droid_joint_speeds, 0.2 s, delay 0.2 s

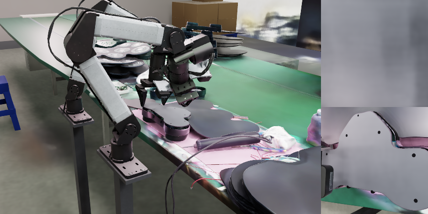R joints -14 63 51 -60 -37 3, 234 -171 177, 39 53 -75, -4 -80 -59, 98. L joints -35 107 77 -66 1 58, 256 37 70, -9 5 -100, -99 5 9, 90. Camera -371 -1055 526, 48 80 -35, 86 -52 0

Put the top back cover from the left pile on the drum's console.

[0.00, 0.00, 0.00, 0.00, 0.00, 0.00, 0.00, 0.00, 0.00, -0.02, 0.02, 0.00, 0.00, 0.30]
